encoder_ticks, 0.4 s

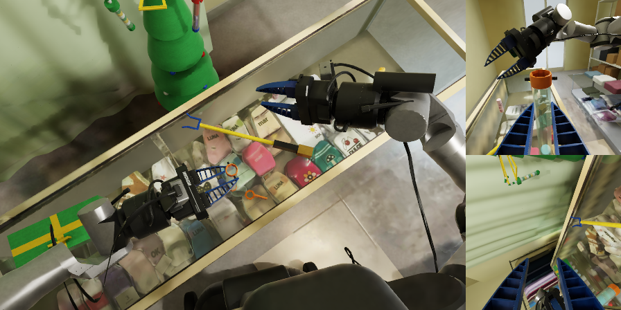R joints -29 -65 13 -111 -104 44 -22, 466 -113 235, 50 76 -41, -42 -20 -88, 40. L joints -54 78 -78 -119 -147 31 -117, 319 1 218, 17 -98 -1, -98 -17 0, 22. Camera 186 31 910, 25 -6 -97, -25 -97 0
1722,1306,2195,791,870,2545,1802,40,1436,2932,1160,692,379,2405,721,22

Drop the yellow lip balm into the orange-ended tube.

1676,1364,2170,931,1139,2681,1710,40,1436,2932,1160,692,379,2405,721,0
